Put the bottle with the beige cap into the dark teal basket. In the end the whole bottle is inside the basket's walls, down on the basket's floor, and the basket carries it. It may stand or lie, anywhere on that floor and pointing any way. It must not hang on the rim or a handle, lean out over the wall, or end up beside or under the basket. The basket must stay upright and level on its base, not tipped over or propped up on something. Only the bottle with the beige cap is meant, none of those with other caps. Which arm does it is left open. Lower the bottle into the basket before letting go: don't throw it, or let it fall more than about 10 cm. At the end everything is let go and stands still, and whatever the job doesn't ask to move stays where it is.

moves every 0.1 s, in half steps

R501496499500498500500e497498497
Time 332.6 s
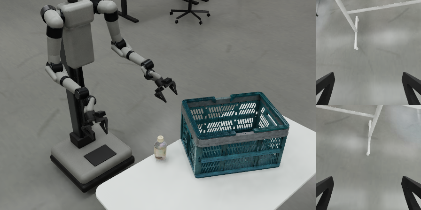C535 R424802615542568441431482430089e349747705 L521802707558567454426520435089e435747787

R508486497497490500500e488492486
R514472494493482502500e475486474
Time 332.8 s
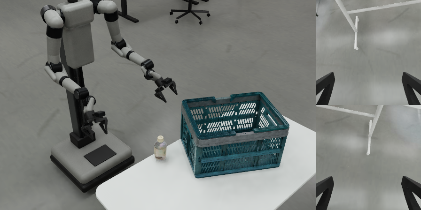C535 R423802615543569442433481428089e348746704 L521802707558567454426520435089e435747787

R517458491492474503500e463474460
R521448492490466505500e456464448
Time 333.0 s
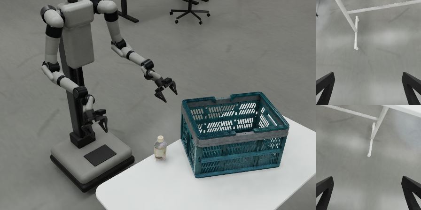C535 R425798615548568444440479423089e344744700 L521802707558567454426520435089e435747787

R513444493490462507500e447452439
R503448500492458512500e440438435
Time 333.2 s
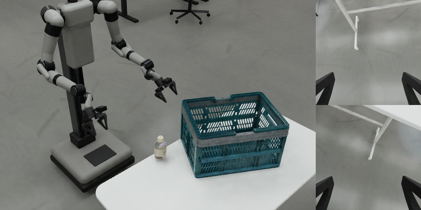C535 R426793614553568450451476416089e339739694 L521802707558567454426520435089e435747787

R489452506493456516500e434424433
R469458512496454521500e433410434
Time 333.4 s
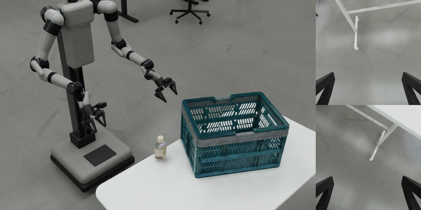C535 R426790615556570455462473411089e335734689 L521802707558567454426520435089e435747787

R447466516501456525500e432396438
R423472518505462530500e433384445
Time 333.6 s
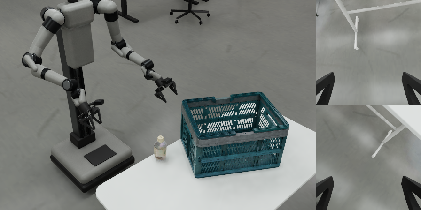C535 R421787617556575465479472406089e328724683 L521802707558567454426520435089e435747787

R402476520508468532500e436376457
R382474520511472535500e441368469
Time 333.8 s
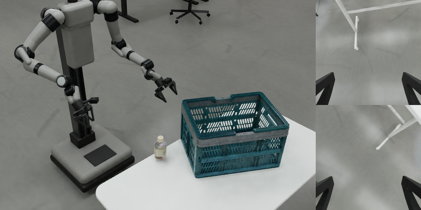C535 R409784621549584476495475403089e320709678 L521802707558567454426520435089e435747787

R366472520514478535500e446366482
R358468517517486535500e452368496
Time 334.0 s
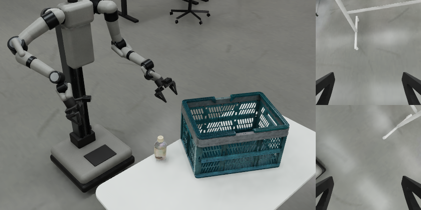C535 R396782623540590484505481402089e315696676 L521802707558567454426520435089e435747787

R355464520515492534500e458374507
R362458524516498529500e465382517
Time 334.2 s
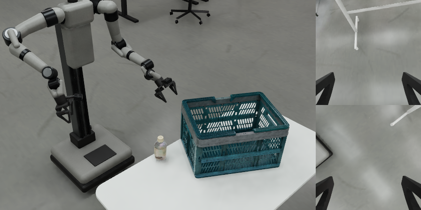C535 R382779626530595490508487401089e311685677 L521802707558567454426520435089e435747787

R371456526518502525500e472394523
R386458525513504521500e478408526
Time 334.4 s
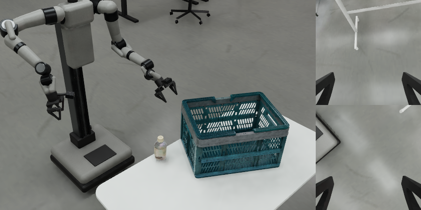C535 R370775628521598496508494400089e309675679 L521802707558567454426520435089e435747787

R410462522510504515500e484426526
R437470520510504510500e488448522
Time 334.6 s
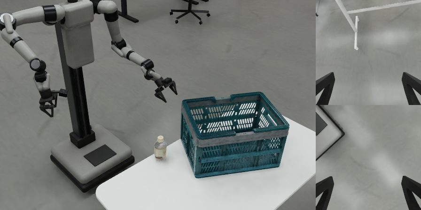C535 R361772630516599499506498400089e308668681 L521802707558567454426520435089e435747787

R465478511506504505500e492468514
R486490509e495486506
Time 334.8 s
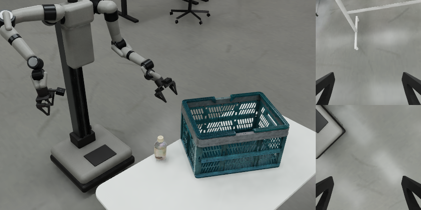C535 R359769630515599499505498400089e307666682 L521802707558567454426520435089e435747787

R496502513
R497502509
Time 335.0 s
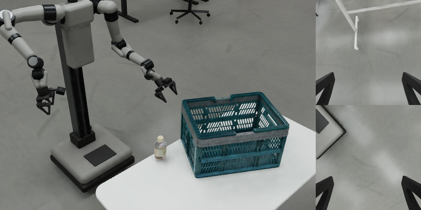C535 R359769630515599499505498400089e307665683 L521802707558567454426520435089e435747787

R496502507
R497500506
